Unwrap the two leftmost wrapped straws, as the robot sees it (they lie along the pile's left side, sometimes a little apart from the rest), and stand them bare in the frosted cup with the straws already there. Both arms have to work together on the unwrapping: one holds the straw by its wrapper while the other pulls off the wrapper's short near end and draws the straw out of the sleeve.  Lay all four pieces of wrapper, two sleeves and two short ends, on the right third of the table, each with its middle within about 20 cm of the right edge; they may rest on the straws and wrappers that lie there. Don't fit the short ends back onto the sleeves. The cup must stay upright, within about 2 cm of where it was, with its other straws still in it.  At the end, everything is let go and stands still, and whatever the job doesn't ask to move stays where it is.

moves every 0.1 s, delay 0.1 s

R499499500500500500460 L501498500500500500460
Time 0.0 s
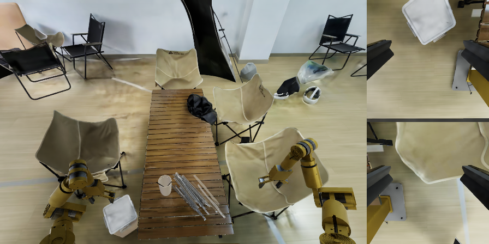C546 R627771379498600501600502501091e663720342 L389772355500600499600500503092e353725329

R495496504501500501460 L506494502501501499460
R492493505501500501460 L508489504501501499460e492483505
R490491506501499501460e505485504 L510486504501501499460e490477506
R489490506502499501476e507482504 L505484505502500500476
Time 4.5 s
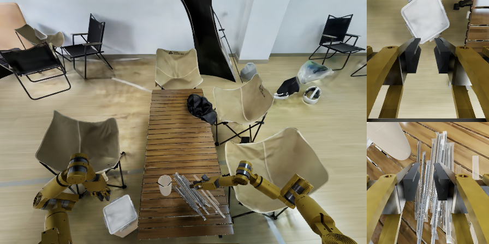C546 R514783388445577530570524568020e630730345 L394761356500600499600500504020e349709334

R498498499
R498498500
R498498500
R498498500
R498498500
R498498500
R498498500
R498498500
R498498500
hold
R495501503501499501500e498502499
R482506510503497503500e492508496
R468514516506496504500e482514491
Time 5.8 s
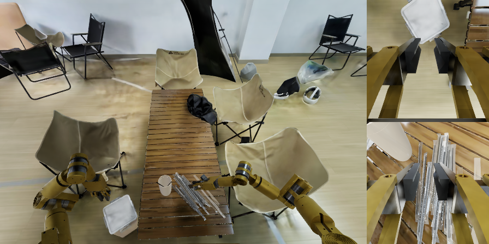C546 R511783390442576531568523570020e627732344 L394761356500600499600500504020e349709334

R459522519509495504500e474519487
R455529519511493503500e469522483
R457536516511493502500e467522479
R462539510511494501500e468521478
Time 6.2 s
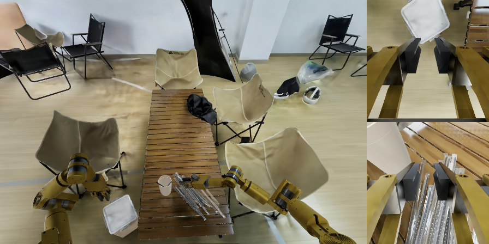C546 R493794400436567538559512580020e618739338 L394761356500600499600500504020e349709334

R470539503511495499500e472517479
R477533497508496498500e477513482
R486521495505497499500e485508488
R494508497e494503495
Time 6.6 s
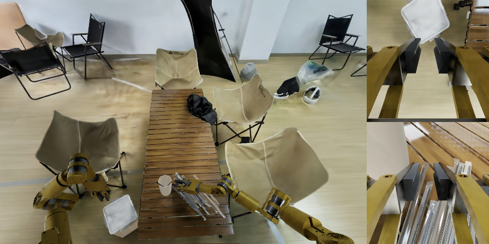C546 R484806401434562542554501584020e609744332 L394761356500600499600500504020e349709334

R499502499
hold
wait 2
R495502503
R491505506
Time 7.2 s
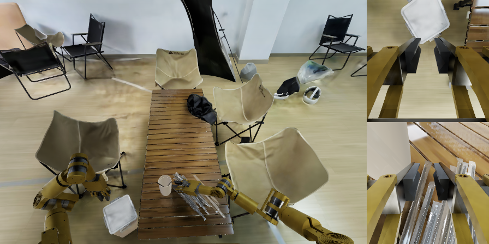C546 R484808401434562542554500584020e607745331 L394761356500600499600500504020e349709334

R491503505
R492503505
R491505506
R491505505
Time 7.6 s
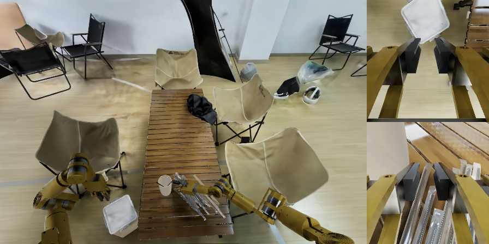C546 R480810403434562542554500584020e603743331 L394761356500600499600500504020e349709334

R493506503
R495507502
R498505501
R499503500
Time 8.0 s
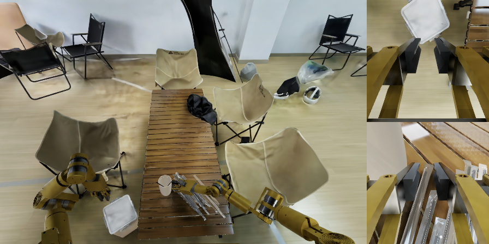C546 R478813404434562542554500584020e599742331 L394761356500600499600500504020e349709334

R499503501
R499502501499500500494
R499502500499500500494
R499501501500500500492
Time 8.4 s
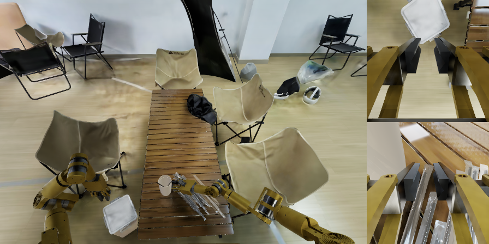C546 R477813405434562542554501584016e598741330 L394761356500600499600500504020e349709334

R500502500
R500501500500500500492
R500501500500500500493
R500500500500500500495
